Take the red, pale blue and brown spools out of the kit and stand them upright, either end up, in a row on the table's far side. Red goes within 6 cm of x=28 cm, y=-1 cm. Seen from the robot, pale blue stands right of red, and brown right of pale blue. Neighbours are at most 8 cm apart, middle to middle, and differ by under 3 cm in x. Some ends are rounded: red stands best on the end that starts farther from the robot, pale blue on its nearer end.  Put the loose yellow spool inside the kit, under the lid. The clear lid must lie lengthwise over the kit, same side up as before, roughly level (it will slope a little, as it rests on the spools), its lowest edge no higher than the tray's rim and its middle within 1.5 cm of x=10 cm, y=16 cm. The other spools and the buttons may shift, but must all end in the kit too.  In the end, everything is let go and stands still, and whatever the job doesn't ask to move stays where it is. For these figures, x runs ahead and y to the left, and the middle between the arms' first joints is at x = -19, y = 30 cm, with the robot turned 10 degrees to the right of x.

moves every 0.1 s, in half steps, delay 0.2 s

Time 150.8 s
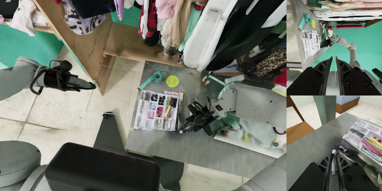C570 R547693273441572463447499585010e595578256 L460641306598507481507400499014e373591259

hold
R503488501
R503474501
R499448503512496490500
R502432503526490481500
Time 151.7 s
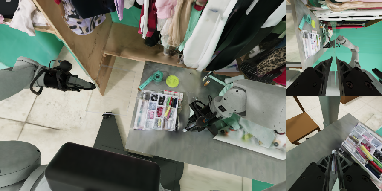C570 R549679273455585472440494580009e599563245 L460641306598507481507400499014e373591259

R497420502531488477500
R497420502532486479500
R497452502518492488500
R497482502507498496500
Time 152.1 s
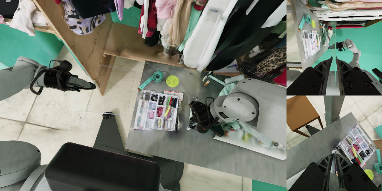C570 R549663274471595488432488572009e600552229 L460641306598507481507400499014e373591259

hold
hold
hold
R505504504e499500503
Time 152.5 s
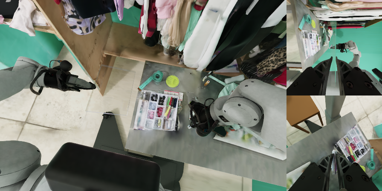C570 R549659274475597493429487570009e600549224 L460641306598507481507400499014e373591259

R518512510503498493500e500502507
R535524520506498484500e501506516
R549536530509498477500e500510526
R560544537511494473500e499514534
R569548546513492470500e500518540
R572550555517492467500e499524546
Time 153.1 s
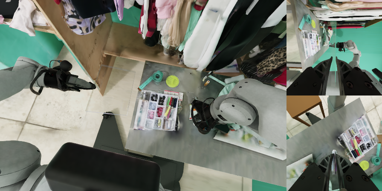C570 R557665279488599498426492567009e600551228 L460641306598507481507400499014e373591259

R571550564520490468500e499530549
R565548572522486468500e498536552
R552546578525484469500e498542552
R538544583527482472500e495548551
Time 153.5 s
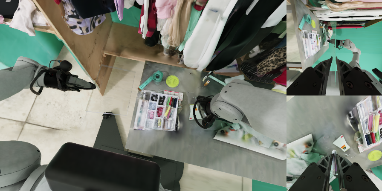C570 R573674292512598513421502561009e599555236 L460641306598507481507400499014e373591259

R522542581530480476500e496550548
R508536578530480480500e495554544
R492534572529480486500e494556538
R481530570529480490500e493556533
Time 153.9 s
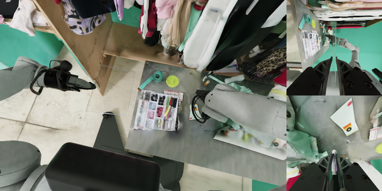C570 R581681310528589537414506550009e599564246 L460641306598507481507400499014e373591259

R470528560526480492500e493554529
R465524549526482495500e492552524
R463520539522486497500e493546519
R467516526516488499500e494538513
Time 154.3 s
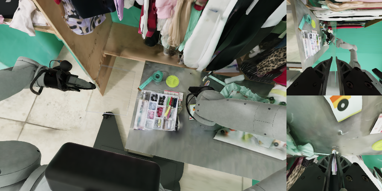C570 R576686325527576559408504538009e597575252 L460641306598507481507400499014e373591259

R473510520513490501500e496528508
R483508511508494502500e498518504
R492504503e498508501
hold
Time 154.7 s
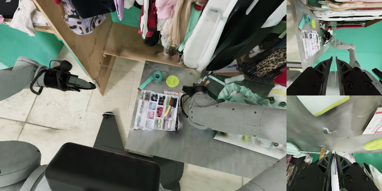C570 R570688330523568570405500531009e596581255 L460641306598507481507400499014e373591259

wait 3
R500502500
R500506500
R500508500e482486524
R501506502e476480533
